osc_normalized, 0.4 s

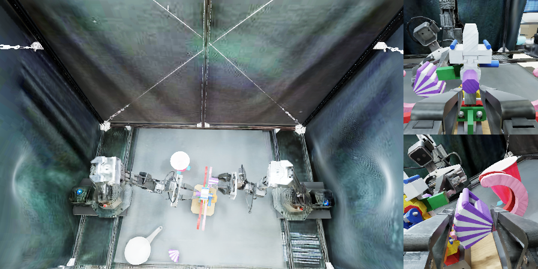R 68 -57 114, 18 98 11, 88 -11 -47, 43. L 0 28 133, -15 -99 -2, -99 15 0, 19. Camera -219 16 1240, 44 -1 -90, 1 -100 1

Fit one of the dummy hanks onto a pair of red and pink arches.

[0.025, 0.127, 0.012, 0.000, 0.000, 0.000, 1.00, 0.000, 0.000, 0.000, 0.000, 0.000, 0.000, 0.72]
